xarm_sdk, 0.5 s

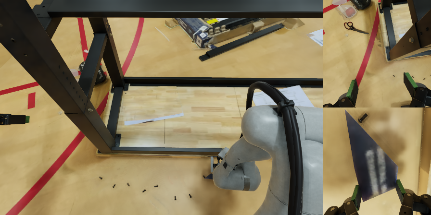R 294 -365 56, -5 -7 -100, 100 -3 -5, 68. L 351 500 588, 48 -2 -88, -2 -100 1, 88. Camera 76 -5 1118, 53 2 -85, 2 -100 -1
right.set_servo_cartesian([293.7, -365.2, 56.4, -177.0, 4.0, 88.5])
right.set_gripper_position(657)
left.set_servo_cartesian([350.6, 500.4, 587.6, 179.4, -28.9, -0.7])
left.set_gripper_position(850)

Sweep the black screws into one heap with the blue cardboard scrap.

right.set_servo_cartesian([313.6, -335.9, 51.7, -175.2, 6.4, 133.4])
right.set_gripper_position(526)
